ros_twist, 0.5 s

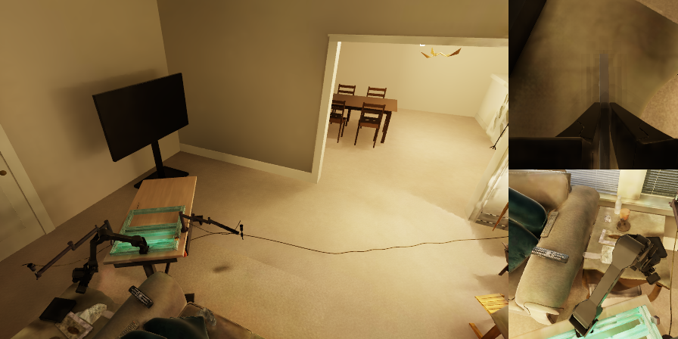R 192 -426 131, 4 -56 -82, -100 -7 1, 4. Camera 1518 727 1856, -86 8 -51, 10 100 0

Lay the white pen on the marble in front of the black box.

twist: {linear: {x: 0.002, y: 0.002, z: -0.033}, angular: {x: 0.00, y: -0.02, z: 0.00}}
gripper: {position: 0.026}
